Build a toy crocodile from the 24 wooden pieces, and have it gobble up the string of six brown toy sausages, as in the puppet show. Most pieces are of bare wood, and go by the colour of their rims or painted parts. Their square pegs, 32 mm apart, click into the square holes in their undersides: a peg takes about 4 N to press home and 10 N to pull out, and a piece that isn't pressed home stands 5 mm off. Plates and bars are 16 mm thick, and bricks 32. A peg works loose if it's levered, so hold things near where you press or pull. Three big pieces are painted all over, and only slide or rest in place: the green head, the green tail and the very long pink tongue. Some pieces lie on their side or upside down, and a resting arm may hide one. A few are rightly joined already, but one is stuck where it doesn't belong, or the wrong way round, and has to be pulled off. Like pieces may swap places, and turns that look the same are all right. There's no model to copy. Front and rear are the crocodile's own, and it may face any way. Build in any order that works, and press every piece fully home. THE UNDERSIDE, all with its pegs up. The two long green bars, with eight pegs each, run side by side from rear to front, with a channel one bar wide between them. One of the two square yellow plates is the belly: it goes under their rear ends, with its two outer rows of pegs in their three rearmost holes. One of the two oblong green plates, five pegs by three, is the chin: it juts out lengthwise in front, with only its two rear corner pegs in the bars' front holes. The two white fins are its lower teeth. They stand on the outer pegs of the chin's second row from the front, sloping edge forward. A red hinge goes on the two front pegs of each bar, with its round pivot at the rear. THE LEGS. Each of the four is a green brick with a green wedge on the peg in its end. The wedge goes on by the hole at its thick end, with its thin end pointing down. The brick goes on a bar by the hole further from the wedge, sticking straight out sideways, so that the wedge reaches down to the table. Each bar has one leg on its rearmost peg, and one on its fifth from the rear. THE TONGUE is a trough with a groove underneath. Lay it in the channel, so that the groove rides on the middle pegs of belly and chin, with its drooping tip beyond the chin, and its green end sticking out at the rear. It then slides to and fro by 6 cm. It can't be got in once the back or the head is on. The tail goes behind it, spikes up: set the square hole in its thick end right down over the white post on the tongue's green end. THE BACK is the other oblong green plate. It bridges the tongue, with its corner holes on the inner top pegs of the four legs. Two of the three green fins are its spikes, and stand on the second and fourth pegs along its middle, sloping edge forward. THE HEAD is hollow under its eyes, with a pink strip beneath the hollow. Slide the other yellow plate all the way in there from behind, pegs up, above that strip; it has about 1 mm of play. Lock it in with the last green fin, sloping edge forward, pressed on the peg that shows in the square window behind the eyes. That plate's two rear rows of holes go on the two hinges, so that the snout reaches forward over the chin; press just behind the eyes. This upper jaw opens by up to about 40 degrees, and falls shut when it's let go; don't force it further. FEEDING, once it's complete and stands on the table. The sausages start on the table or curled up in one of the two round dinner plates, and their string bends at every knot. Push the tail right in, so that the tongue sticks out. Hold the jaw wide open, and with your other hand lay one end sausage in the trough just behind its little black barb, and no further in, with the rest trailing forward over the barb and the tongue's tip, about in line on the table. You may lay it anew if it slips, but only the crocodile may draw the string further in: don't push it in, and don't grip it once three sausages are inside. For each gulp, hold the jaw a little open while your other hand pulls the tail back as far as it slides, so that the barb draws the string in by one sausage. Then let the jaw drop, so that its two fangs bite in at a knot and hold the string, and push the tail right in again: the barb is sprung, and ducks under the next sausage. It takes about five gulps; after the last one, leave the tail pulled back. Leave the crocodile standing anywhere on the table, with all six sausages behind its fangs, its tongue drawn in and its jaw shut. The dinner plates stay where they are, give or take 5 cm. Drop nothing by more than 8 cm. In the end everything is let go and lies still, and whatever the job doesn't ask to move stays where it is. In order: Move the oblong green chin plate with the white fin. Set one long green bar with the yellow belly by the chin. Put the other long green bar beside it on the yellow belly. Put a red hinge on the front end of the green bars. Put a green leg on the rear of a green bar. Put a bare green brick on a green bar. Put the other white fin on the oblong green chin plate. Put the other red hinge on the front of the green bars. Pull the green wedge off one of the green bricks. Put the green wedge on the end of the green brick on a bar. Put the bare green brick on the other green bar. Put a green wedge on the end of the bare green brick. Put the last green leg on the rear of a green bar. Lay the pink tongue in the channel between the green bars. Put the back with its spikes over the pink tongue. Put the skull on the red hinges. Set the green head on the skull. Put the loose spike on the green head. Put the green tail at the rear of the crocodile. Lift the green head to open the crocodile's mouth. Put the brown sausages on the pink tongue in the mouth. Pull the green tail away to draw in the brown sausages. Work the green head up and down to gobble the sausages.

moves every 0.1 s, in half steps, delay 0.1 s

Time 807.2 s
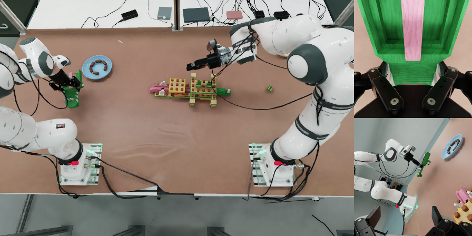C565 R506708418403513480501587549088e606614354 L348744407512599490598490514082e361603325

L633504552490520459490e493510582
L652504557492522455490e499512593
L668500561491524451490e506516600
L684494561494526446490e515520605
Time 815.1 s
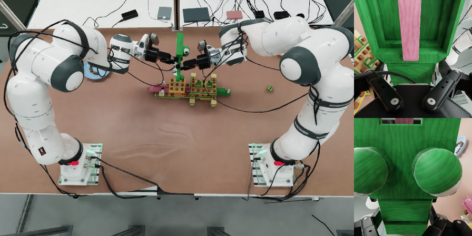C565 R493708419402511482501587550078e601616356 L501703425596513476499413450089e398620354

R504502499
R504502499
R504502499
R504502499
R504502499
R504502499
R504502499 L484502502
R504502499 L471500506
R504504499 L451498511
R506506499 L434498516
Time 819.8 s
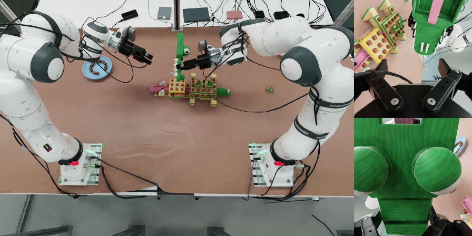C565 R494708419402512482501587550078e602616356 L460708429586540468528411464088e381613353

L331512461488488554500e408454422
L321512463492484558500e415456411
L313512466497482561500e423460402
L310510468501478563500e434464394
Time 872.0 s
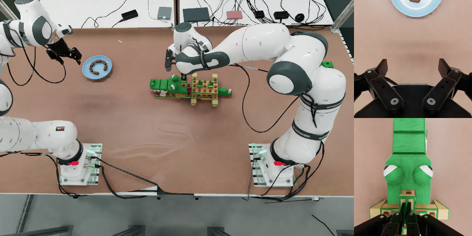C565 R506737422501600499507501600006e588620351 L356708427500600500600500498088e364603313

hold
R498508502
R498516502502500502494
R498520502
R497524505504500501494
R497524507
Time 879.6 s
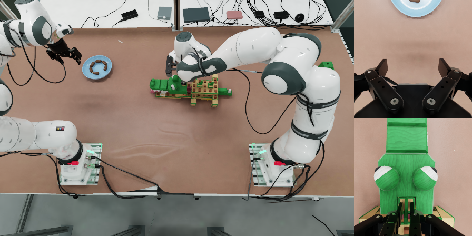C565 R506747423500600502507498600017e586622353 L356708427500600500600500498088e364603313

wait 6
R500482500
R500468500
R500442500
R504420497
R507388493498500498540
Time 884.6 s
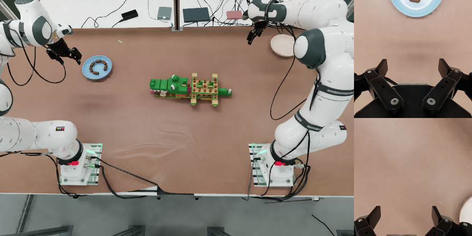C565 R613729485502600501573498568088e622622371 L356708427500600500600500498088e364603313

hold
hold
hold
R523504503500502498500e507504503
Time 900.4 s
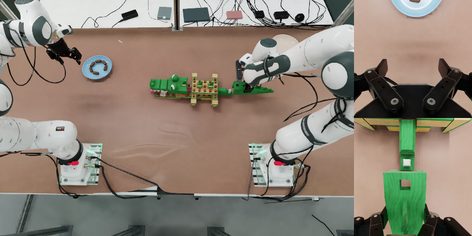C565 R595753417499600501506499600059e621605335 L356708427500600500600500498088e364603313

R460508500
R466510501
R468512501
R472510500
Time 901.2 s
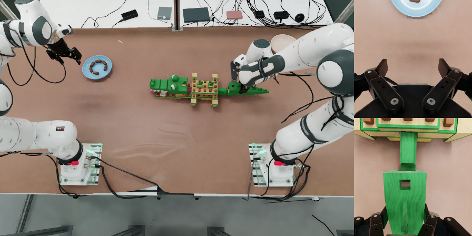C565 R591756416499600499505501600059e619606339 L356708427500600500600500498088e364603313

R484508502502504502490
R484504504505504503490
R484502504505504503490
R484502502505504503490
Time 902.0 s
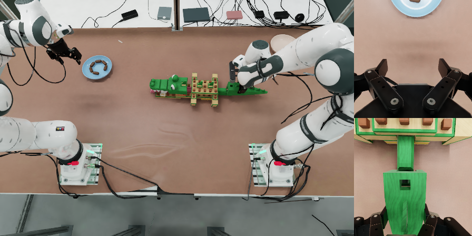C565 R589756417498600501507499600059e618606340 L356708427500600500600500498088e364603313

R501500496
R501500496
hold
hold
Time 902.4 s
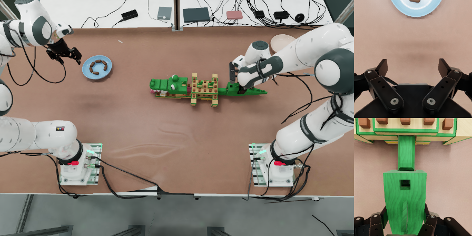C565 R589757417498600501507499600059e618606340 L356708427500600500600500498088e364603313

hold
hold
hold
R500498500
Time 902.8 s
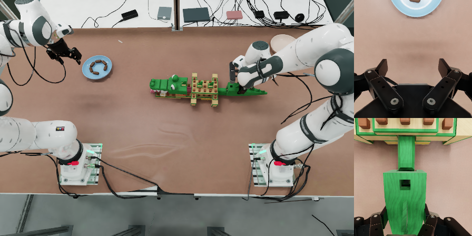C565 R589757417498600501508500600059e618606340 L356708427500600500600500498088e364603313

R500500500
R500502498
R498504498
R498506498
R498510498
R498512500
R498516500
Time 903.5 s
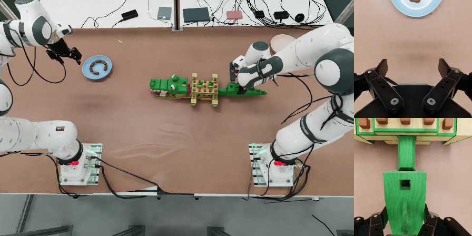C565 R589757416498600501508499600059e618606340 L356708427500600500600500498088e364603313

R498518500
R498522500
R498526502
R498532502
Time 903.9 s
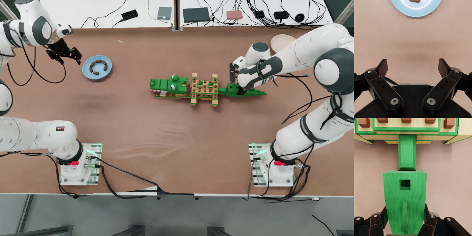C565 R589759416497600501508499600059e618607341 L356708427500600500600500498088e364603313

R498534502
R500534502
R501530504
R501526504
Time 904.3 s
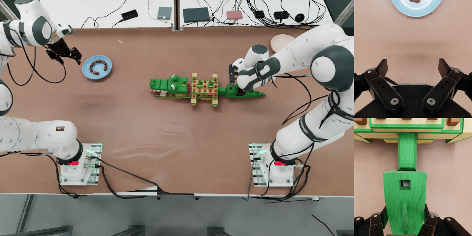C565 R588762416497600501508499600059e617607344 L356708427500600500600500498088e364603313

R502526502
R502528502
R502528502
R502524502
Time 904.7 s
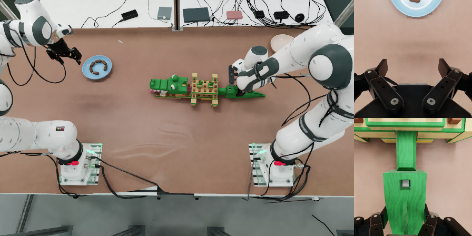C565 R588764416497600502508499600059e617608346 L356708427500600500600500498088e364603313

R502520502
R504516501
R504516501
R504516501
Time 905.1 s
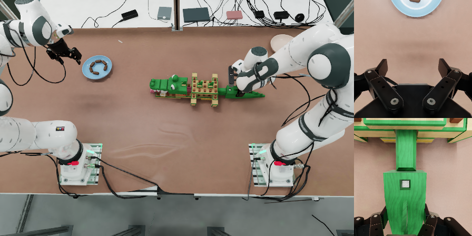C565 R588765416497600501508499600059e616609347 L356708427500600500600500498088e364603313

R504512501
R504508501
R504504501
R504504501
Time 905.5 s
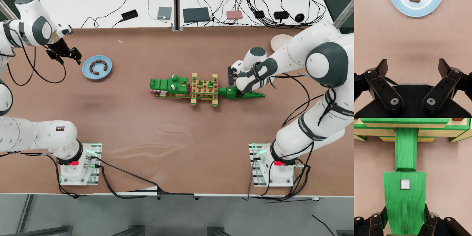C565 R588766416497600501507499600059e616609348 L356708427500600500600500498088e364603313

R504504501
R502492500
R500482500
R482484501
R466488503
R446488504
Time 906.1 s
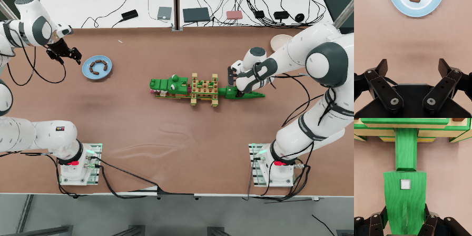C565 R587766416497600501507499600059e616609348 L356708427500600500600500498088e364603313

R432488506
R442490504
R446490504
R452488505
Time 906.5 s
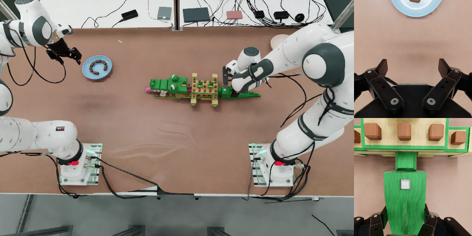C565 R579766417497600501507499600059e613610349 L356708427500600500600500498088e364603313

R460488504
R462488503
R464488503
R472488502
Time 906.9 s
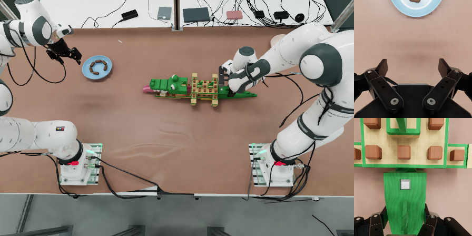C565 R575766417498600501507499600059e612611350 L356708427500600500600500498088e364603313

R474488502
R472488502
R472488502
R472488502
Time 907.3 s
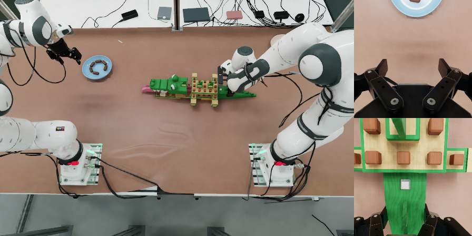C565 R574766417498600500508500600059e612611351 L356708427500600500600500498088e364603313

R478488501
R484488502
R490488501
R492488501
R492488501
R492488501
R492488501
R492488501
R492488501
R492488501
R492488501
R492488501
R492488501
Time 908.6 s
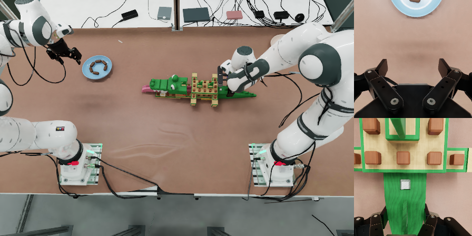C565 R574766417498600500508500600059e612611351 L356708427500600500600500498088e364603313

R492490501
R492490501
R494496501
R498502500
R498502500503500504523
R498502500503500504523
R498502500503500504523
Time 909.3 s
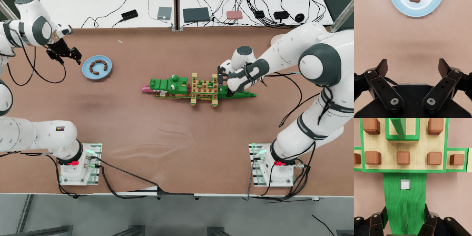C565 R574766417498600500507500600066e612611351 L356708427500600500600500498088e364603313

R500504498502500502516
R508506499
R512506498
R514506498
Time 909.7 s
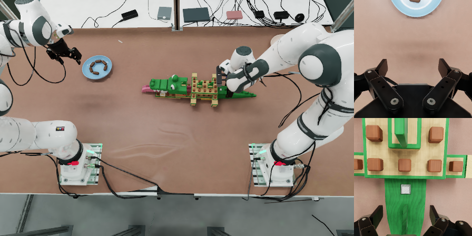C565 R573765418497600501507499600082e612611351 L356708427500600500600500498088e364603313

R512506496
R507506495
R503504495
hold
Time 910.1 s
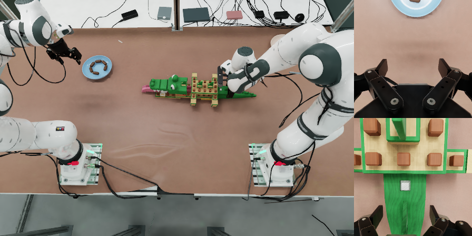C565 R574766417497600501508499600082e612611351 L356708427500600500600500498088e364603313

hold
R500488502
R500476502
R500456502
R502436502
R504402497498500500507
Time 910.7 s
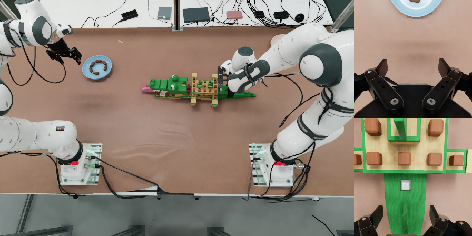C565 R574764418497600502508498600082e613610348 L356708427500600500600500498088e364603313

R503376495498500500507
R501354492498498500506
R499344490
R496382486
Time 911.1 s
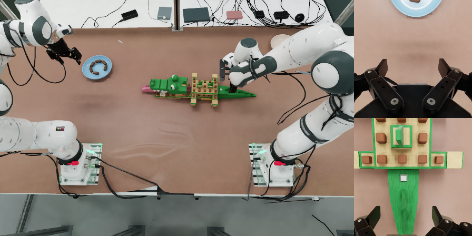C565 R575748419499600503509497600089e617606338 L356708427500600500600500498088e364603313

R494426485497496505500
R492466483495496505500
R492490483492498503500
R492498483492498503500
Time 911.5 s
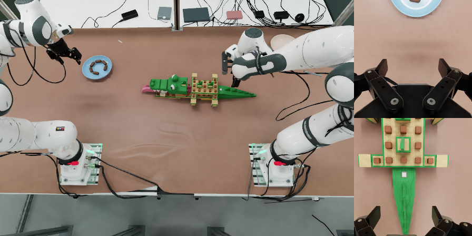C565 R575739419498600504508496600089e620604329 L356708427500600500600500498088e364603313

R492496483492498503500
R492494489494498503500
R495494495
R496492499
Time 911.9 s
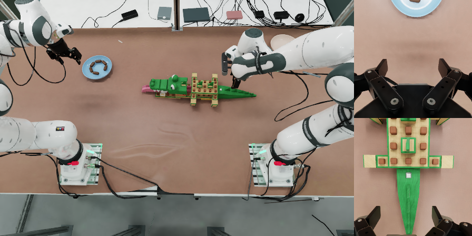C565 R575740417497600501508500600089e620604329 L356708427500600500600500498088e364603313

R498492502
R499492504
R500494502
R502496502
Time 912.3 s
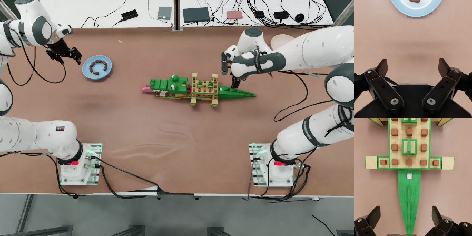C565 R574739417497600500507500600089e620604329 L356708427500600500600500498088e364603313

hold
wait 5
R496500501e498500502
R483498508e495502511
R463492521e489504524
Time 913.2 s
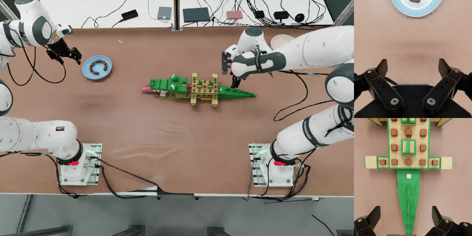C565 R574738417497600501507500600089e620604329 L356708427500600500600500498088e364603313

R437488537e480508541
R408488551498500502500e467514563
R380494564e452522586
R357504571494504501500e436532606
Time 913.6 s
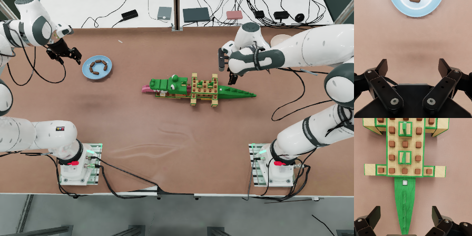C565 R566733422495600502505498600089e617605332 L356708427500600500600500498088e364603313

R337512576492506501500e422544620
R325520577492506499500e409556626
R317526579492506497500e396568624
R310532573493508497500e385580617
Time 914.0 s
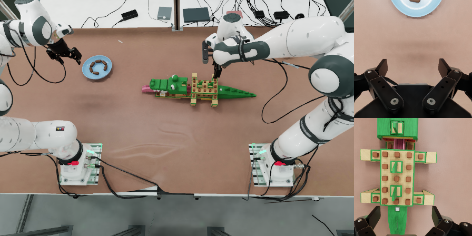C565 R542730430493600500505501600089e609609343 L356708427500600500600500498088e364603313

R307538566495508495500e376590609
R304546554495508493500e370600595
R306552540497508492500e366610580
R308556529499508492500e364618566
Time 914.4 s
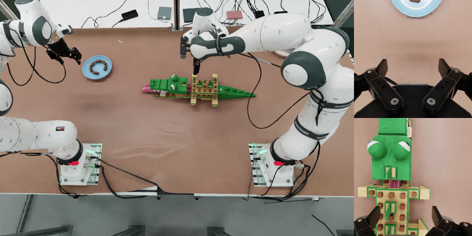C565 R515731435493600497505504600089e595619355 L356708427500600500600500498088e364603313

R316562516503506490500e366624551
R325564503503506490500e372626536
R337566493505506489500e378628523
R355566486507506489500e389624512
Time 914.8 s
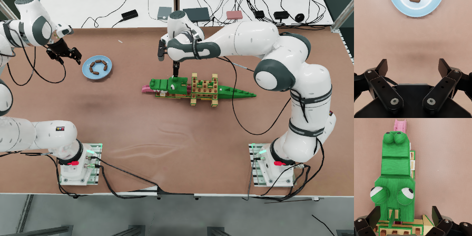C565 R489735432495600495505505600089e580632360 L356708427500600500600500498088e364603313

R370564482509506491500e400620504
R390562481509506491500e413610496
R411556482511506490500e426600494
R432552489509506491500e438586493
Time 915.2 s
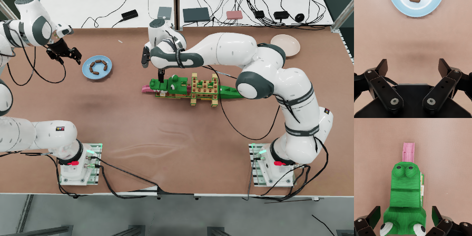C565 R472739426497600496505505600089e569643360 L356708427500600500600500498088e364603313

R451544499509506493500e453570495
R473538508509506493500e465554497
R486536512509506493500
R492534513509506493500
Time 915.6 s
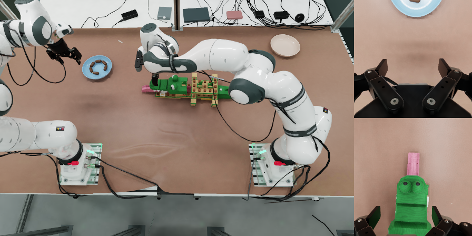C565 R467741424497600496505504600089e565648360 L356708427500600500600500498088e364603313

R494532513509506493500
R495534511509506493500
R495534511507506493500
R495532509507504495500
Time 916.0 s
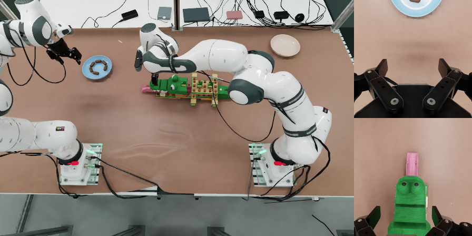C565 R466742425498600497507503600089e564650360 L356708427500600500600500498088e364603313

R495524507507502495500
R497512507506500497500
R499500508
R501492508
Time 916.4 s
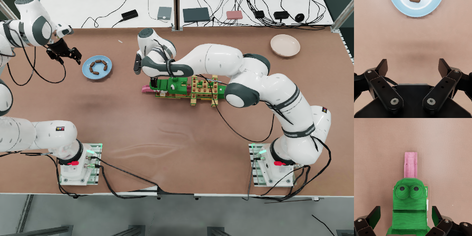C565 R465746425500600499507501600089e563653359 L356708427500600500600500498088e364603313

R505492507
R505494503
R506498499
R506498497
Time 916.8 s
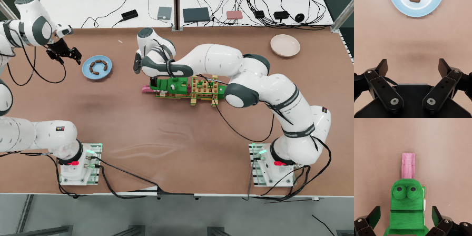C565 R465745426500600501507499600089e562653359 L356708427500600500600500498088e364603313

R506498497
R506498497
R504498497
R503498495
R503498493
R503498493
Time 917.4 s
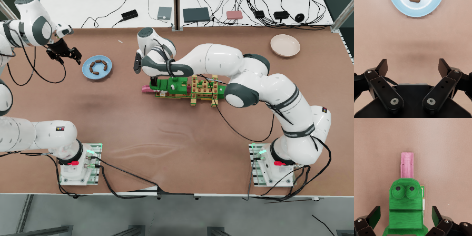C565 R466745426500600500508499600089e563653359 L356708427500600500600500498088e364603313

R501498494
R501498496
hold
hold
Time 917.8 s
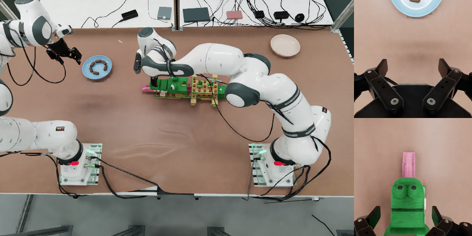C565 R466745425500600500507500600089e563652359 L356708427500600500600500498088e364603313

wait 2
R498502502
R496502503
R498524502
R500548500
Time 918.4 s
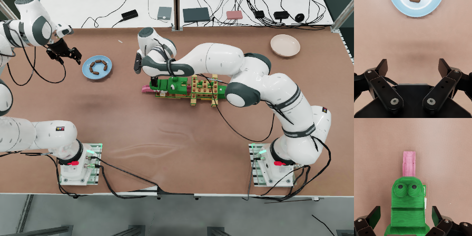C565 R466745425500600500507500600089e563652359 L356708427500600500600500498088e364603313

R500566500
R500576502
R497570505
R495562505
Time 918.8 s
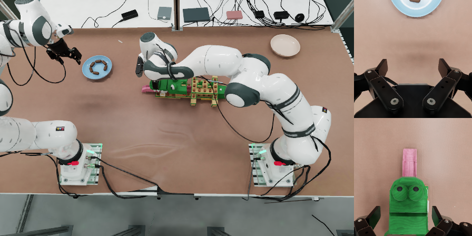C565 R467753424501600500507500600089e563653360 L356708427500600500600500498088e364603313

R493542507
R491524507
R491512507
R491508507
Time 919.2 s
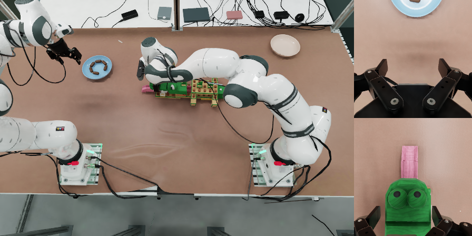C565 R467758424501600499507500600089e562655360 L356708427500600500600500498088e364603313

R491506507500502502460
R491506507500502502460
R491508507500502500460
R492508503500502500460
